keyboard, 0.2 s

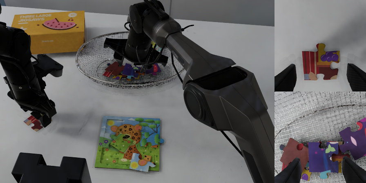R -14 569 618, -16 93 32, 95 23 -19, 54. L -246 587 461, 0 100 0, 76 0 -64, 68. Camera 616, 0 74 67, 100 0 0

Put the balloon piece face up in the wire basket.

R> s1 x1
